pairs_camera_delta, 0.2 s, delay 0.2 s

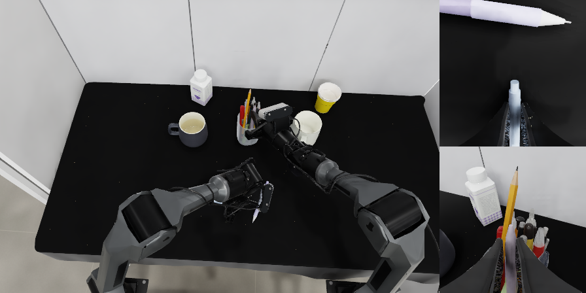R 105 -96 914, -45 -59 67, 89 -33 31, 9. L 33 167 918, -13 43 89, -25 85 -45, 9. Camera 900, 1 -48 -88

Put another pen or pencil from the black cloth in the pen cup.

R: position x=-1 y=+1 z=+2 grip=+12 | L: position x=+2 y=+0 z=+2 rotation rx=+0.0 ry=+0.6 rz=+0.1 grip=-9
